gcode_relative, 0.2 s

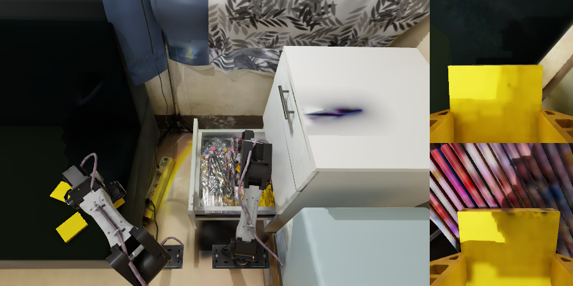R 427 -224 241, 14 -11 -98, -60 -80 1, 60. L 175 315 468, 29 11 -95, 64 -76 11, 60. Camera -117 -44 1299, 54 -2 -84, 0 -100 2

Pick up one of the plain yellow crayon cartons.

T1 G91 G1 X-0.3 Y-0.4 Z0.9 A0.0 B-0.1 C-5.3 S47.2
T2 G91 G1 X4.7 Y-9.4 Z0.4 A-2.0 B-1.0 C1.6 S47.5
